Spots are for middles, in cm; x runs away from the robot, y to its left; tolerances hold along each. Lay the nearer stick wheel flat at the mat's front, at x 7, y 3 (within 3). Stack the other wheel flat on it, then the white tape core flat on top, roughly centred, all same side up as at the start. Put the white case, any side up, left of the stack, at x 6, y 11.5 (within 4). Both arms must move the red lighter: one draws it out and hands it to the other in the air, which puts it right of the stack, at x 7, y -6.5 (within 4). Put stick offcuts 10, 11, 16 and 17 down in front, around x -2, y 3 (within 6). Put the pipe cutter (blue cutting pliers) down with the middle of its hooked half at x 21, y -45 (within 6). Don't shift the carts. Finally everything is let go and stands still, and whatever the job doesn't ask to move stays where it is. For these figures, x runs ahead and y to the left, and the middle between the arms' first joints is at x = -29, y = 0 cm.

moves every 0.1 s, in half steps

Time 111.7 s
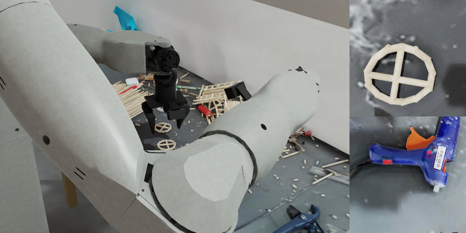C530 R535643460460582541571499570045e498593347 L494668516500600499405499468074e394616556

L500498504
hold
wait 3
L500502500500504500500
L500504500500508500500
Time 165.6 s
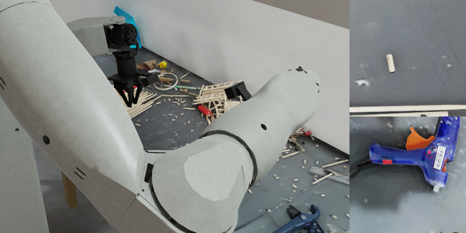C530 R535643460460582541571499570046e498593347 L469663545508599493437500422024e358624550

L513516508
L508518499
L505520493
L503520494
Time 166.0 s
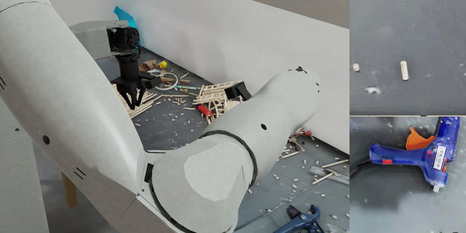C530 R535643460460582541571499570046e498593347 L471666546509599494438501422024e359625548

L501518494
L503514496
L506512497
L506514497e505514475
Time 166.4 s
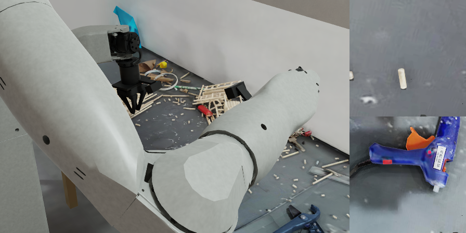C530 R535643460460582541571499570046e498593347 L471669546509599493438500422024e359626546

L503510496e505514475
L503508492
L501502494
hold
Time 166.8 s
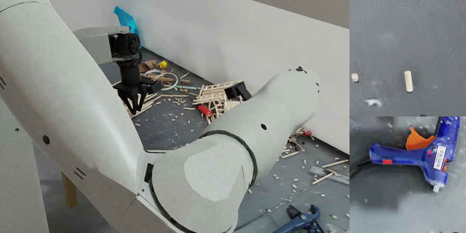C530 R535643460460582541571499570046e498593347 L471670546509599494438501421024e359628543

L501500496
L501500496
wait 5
L502506498500500502500
L503514494502498504500
L504526487505496507500
L506532485507494509500
L509528493505496505500e519516472
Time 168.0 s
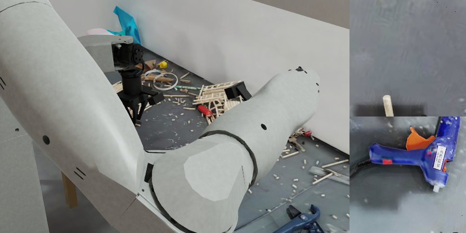C530 R535643460460582541571499570046e498593347 L471676543504600496439500420024e361629541

L508522501e511520462
L506522499
L499526494
L498516500500498500476
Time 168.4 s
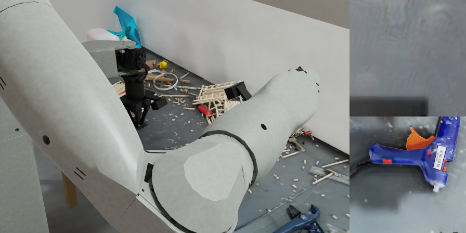C530 R535643460460582541571499570046e498593347 L473680543505600497440501420017e363631536

L498506502500498500476e501506488
L498502496498500502491
L497504494
hold
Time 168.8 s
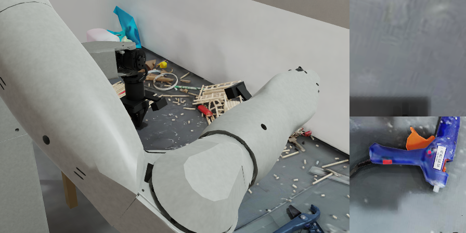C530 R535643460460582541571499570046e498593347 L473680543504600497441500420004e363632535

hold
L499492504
L500484502
L500462500
L502444504e503498506
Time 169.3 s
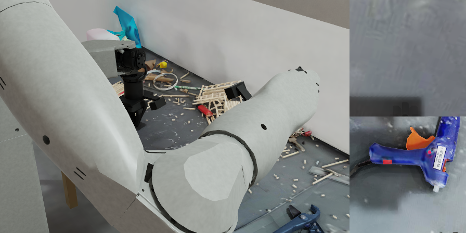C530 R535643460460582541571499570046e498593347 L471677542502600495440497420004e363631536

L507454509e504500500
L509482505
L503496496
L501500496
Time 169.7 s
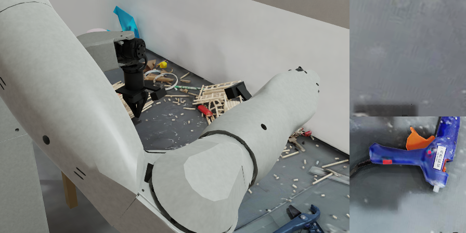C530 R535643460460582541571499570046e498593347 L472672544504600497441499419004e363631537

L501500496
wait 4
L497494490500504498497
L492490483500506500497
L479488460500510500497
L471484443500514500497e472506481
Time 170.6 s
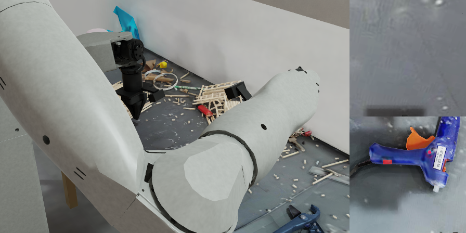C530 R535643460460582541571499570046e498593347 L471670538504600496437500423004e362632536

L473492461500508500497e478506483
L475500457500518502497
L471496447500530502497
L468496437500534500497
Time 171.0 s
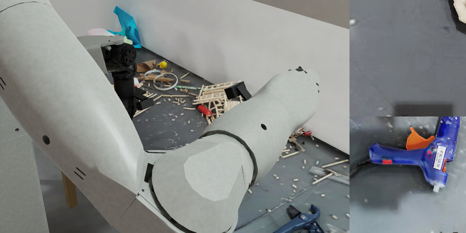C530 R535643460460582541571499570046e498593347 L466670528503600496427499432004e358632534

L466494440502530498497
L470500455502522500497
L470502451500522502497
L469500447500526500497
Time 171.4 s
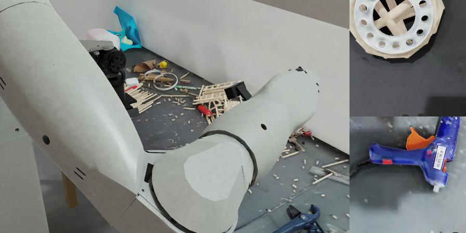C530 R535643460460582541571499570046e498593347 L460670516502600494415499447004e353632533

L472498449500524500497
L467504444500528500497
L467506444502532500497
L478504466502520500497e493488523
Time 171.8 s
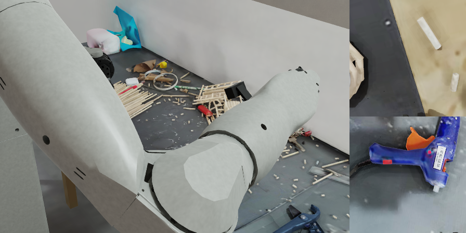C530 R535643460460582541571499570046e498593347 L454670504501600494406499466004e350631532

L485518476500508500497e494490519
L486532482502506500497
L493532491
L494528497
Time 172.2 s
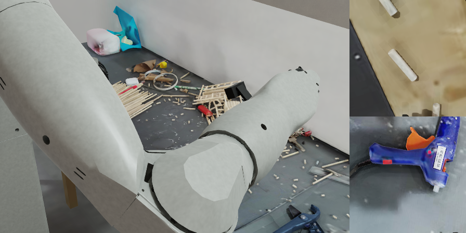C530 R535643460460582541571499570046e498593347 L452674499502600494404501472004e348630534

L494526501
L498520502e501496510
L498520500e503496512
L499518504
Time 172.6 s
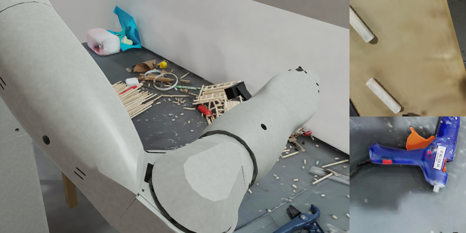C530 R535643460460582541571499570046e498593347 L450680496501600493404499474004e347630534

L501510512504498500514
L503502512502498500513
L503502512502498500510
L503502512
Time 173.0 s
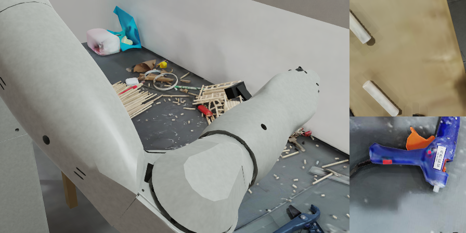C530 R535643460460582541571499570046e498593347 L450680496500600493404498473015e347630534

L503502512
L505502509
L503498510
L503492510
L503482508
L500472504
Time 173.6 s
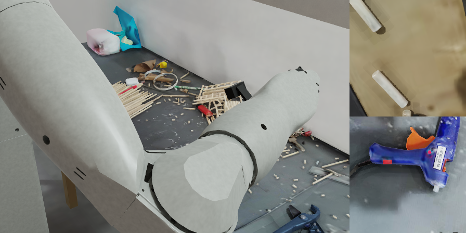C530 R535643460460582541571499570046e498593347 L451680498501600494404499472016e347630534

L500456502e512490529
L500440502e516486534
L505456507
L502482502
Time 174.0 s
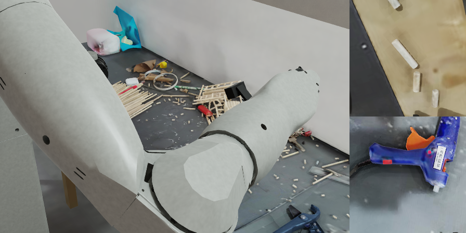C530 R535643460460582541571499570046e498593347 L452670500503600495404501472016e350628539

L498496496
L493500495
L493500495
L495500495
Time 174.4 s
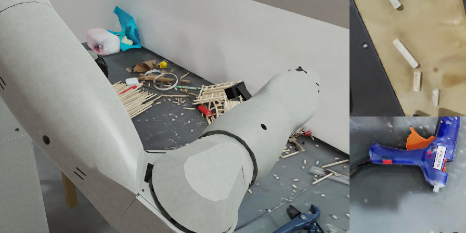C530 R535643460460582541571499570046e498593347 L452670500502600495404501472016e350628539

L498500496
hold
hold
hold
L501494510500500500540
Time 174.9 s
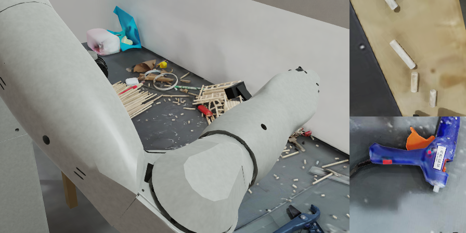C530 R535643460460582541571499570046e498593347 L452670499502600495404500472016e350628539

L502490520502498500540
L505478544502496500530
L508466564502494500511
L509468557502494498500e506474548
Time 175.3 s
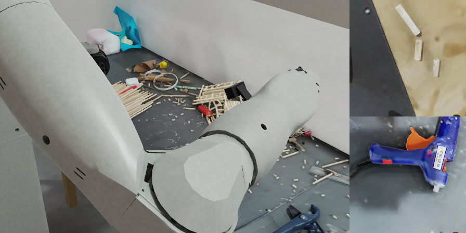C530 R535643460460582541571499570046e498593347 L451667506500600494405498469060e349626543

L511470555502496498500e507470554
L508468564502496500500
L511464575504494500500
L511472555504494498500
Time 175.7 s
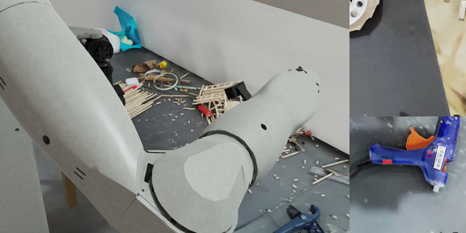C530 R535643460460582541571499570046e498593347 L453661518501600495407499465060e350621552

L508478551e504466546
L507476560502496500500e503460554
L508472582504494500500
L515474569506494497500
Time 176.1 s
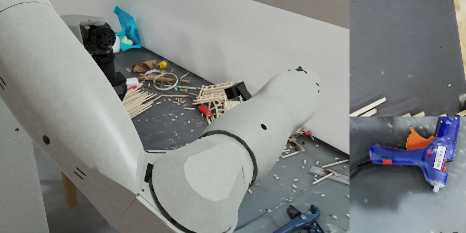C530 R535643460460582541571499570046e498593347 L454656528501600496407499462060e350615559

L509484557502494500500e501466540
L506490562502494500500e500458546
L508484582504492500500
L511484573506492497500
